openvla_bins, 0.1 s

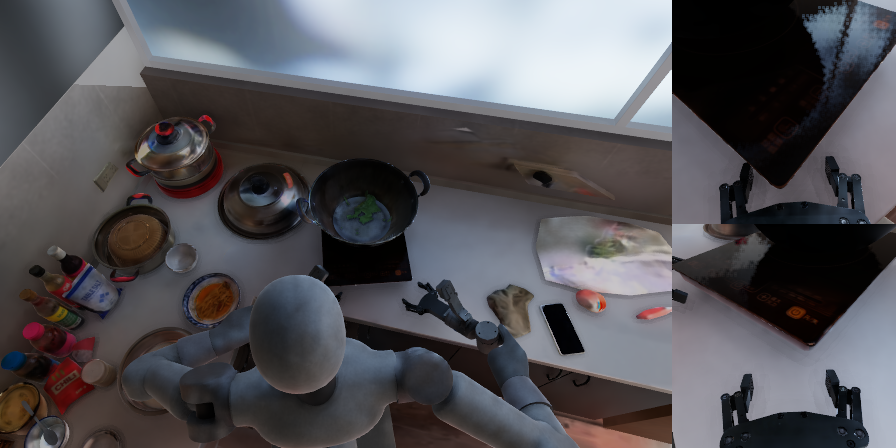R 249 224 1272, -66 -36 66, 70 -62 36, 70. L -20 208 1294, 58 -23 79, 73 57 -38, 70. Camera 1235, -3 -53 -85

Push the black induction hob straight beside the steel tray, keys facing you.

128 128 128 128 128 128 255 130 129 128 128 128 128 254
